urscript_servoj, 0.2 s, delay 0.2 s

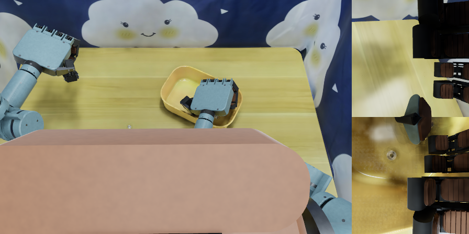R joints 134 -116 -146 -32 -69 70 75, 473 -154 14, -3 -32 -95, -76 63 -19, 7, tips -70 -82 99, -69 -100 105, -44 -103 98, -14 -82 62, 5 -92 52. L joints -31 106 -117 120 -13 -88 31, 508 274 167, 2 15 -99, 100 9 4, 21, tips -72 82 101, -70 109 105, -48 122 106, -12 82 60, 8 91 52. Camera 8 -14 846, 44 -2 -90, -1 -100 1
servoj([2.3386, -2.0175, -2.5440, -0.5643, -1.2083, 1.2209, 1.3135]) # right
rq_move(243) # right
set_thumb([-0.070, -0.082, 0.099]) # right
set_index([-0.069, -0.100, 0.105]) # right
set_middle([-0.044, -0.103, 0.098]) # right
set_ring([-0.014, -0.082, 0.062]) # right
set_little([0.005, -0.092, 0.052]) # right
servoj([-0.5456, 1.8468, -2.0423, 2.1023, -0.2306, -1.5286, 0.5345]) # left
rq_move(219) # left
set_thumb([-0.072, 0.082, 0.101]) # left
set_index([-0.070, 0.109, 0.105]) # left
set_middle([-0.048, 0.122, 0.106]) # left
set_ring([-0.012, 0.082, 0.060]) # left
set_little([0.008, 0.091, 0.052]) # left

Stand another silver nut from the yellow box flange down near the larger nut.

servoj([2.3221, -1.9955, -2.5168, -0.6539, -1.2165, 1.2298, 1.2432]) # right
rq_move(245) # right
set_thumb([-0.070, -0.081, 0.099]) # right
rq_move(218) # left
set_thumb([-0.072, 0.082, 0.100]) # left
